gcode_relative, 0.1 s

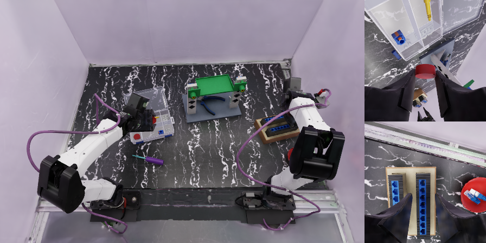R 304 -442 111, 16 -64 -75, -97 -25 1, 38. L 294 160 144, 53 -5 -85, 85 3 53, 30. Camera -186 13 939, 51 2 -86, 1 -100 -2

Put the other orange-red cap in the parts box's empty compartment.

T1 G91 G1 X0.0 Y0.0 Z0.0 A0.0 B0.0 C0.0 S38.1
T2 G91 G1 X-1.0 Y10.5 Z-4.2 A-0.1 B3.1 C0.6 S17.7
